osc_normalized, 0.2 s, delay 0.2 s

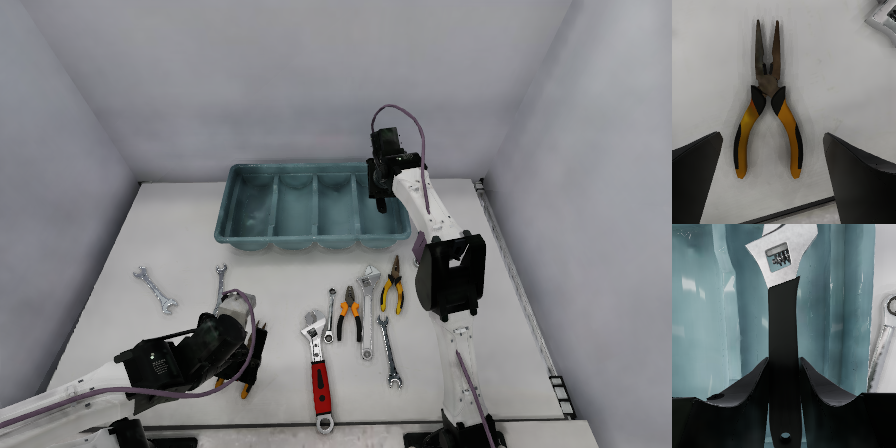R 586 -201 124, 65 0 -76, 1 -100 1, 23. L 175 131 71, 56 -20 -80, -31 -95 2, 86. Camera -52 -66 799, 62 -2 -79, -2 -100 0

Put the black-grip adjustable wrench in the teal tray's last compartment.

[-0.016, 0.009, -0.172, 0.010, -0.009, -0.004, 1.00, 0.016, 0.000, -0.065, 0.010, 0.013, -0.006, -0.89]
